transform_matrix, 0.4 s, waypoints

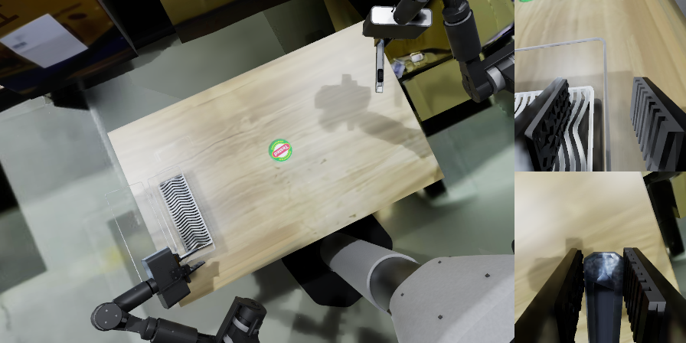R 567 -385 184, 1 0 -100, -67 -74 -1, 21. L 432 400 81, -13 -82 -55, -95 26 -16, 34. Camera 446 165 1169, 6 -6 -100, -64 -77 0
right matrix: 0.741 -0.672 0.011 0.567 -0.672 -0.741 -0.001 -0.385 0.009 -0.006 -1.000 0.184; gripper: 0.021
left matrix: -0.280 -0.951 -0.130 0.432 -0.506 0.262 -0.822 0.400 0.816 -0.165 -0.555 0.081; gripper: 0.034

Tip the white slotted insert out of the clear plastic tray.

right matrix: 0.732 -0.681 0.015 0.566 -0.681 -0.732 0.000 -0.384 0.011 -0.010 -1.000 0.185; gripper: 0.000
left matrix: -0.279 -0.951 -0.133 0.431 -0.505 0.264 -0.822 0.392 0.817 -0.162 -0.554 0.065; gripper: 0.027
